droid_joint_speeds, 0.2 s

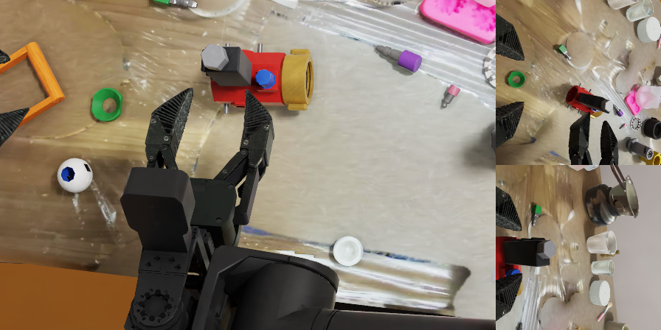R joints -14 -22 92 -102 -40 -15 -84, 281 22 122, 86 0 -51, -5 -100 -8, 54. L joints -19 92 -54 -136 49 27 -12, 283 210 184, 23 -52 -83, -91 -42 1, 54. Camera 146 -210 901, 8 25 -96, 2 -97 -25

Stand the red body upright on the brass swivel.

[-0.05, 0.04, -0.06, 0.18, -0.06, -0.02, 0.13, 0.42, 0.00, 0.00, 0.00, 0.00, 0.00, 0.00, 0.00, 0.42]
